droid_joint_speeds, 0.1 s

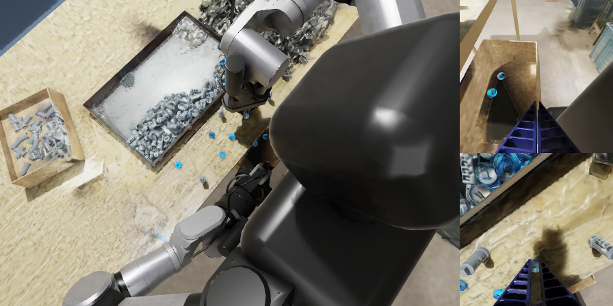R joints -89 -64 74 -129 -89 82 33, 267 -131 13, 6 -4 -100, -57 -82 0, 13. L joints 119 161 72 -137 -19 18 28, 105 -53 -59, -7 -86 -50, -100 5 5, 4. Camera 128 114 699, 14 -17 -98, -78 -63 0

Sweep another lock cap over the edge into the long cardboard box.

[-0.14, 0.39, 0.02, -0.45, 0.02, 0.09, 0.21, 0.88, 0.00, 0.00, 0.00, 0.00, 0.00, 0.00, 0.00, 1.00]
